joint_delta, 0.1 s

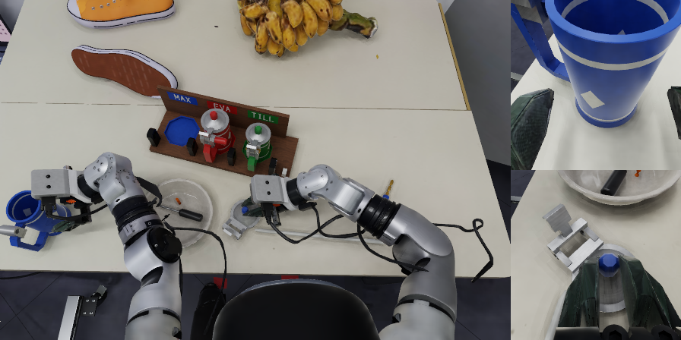R joints -61 -39 60 7 38 18 48, 267 37 37, -8 81 -58, 100 10 -1, 15. L joints -61 19 50 52 -5 6 77, 281 422 53, -23 85 -48, 97 25 -2, 81. Camera 79 30 678, 39 -2 -92, -5 -100 0

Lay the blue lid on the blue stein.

R500500500500500500500485 L510419463328516586542497
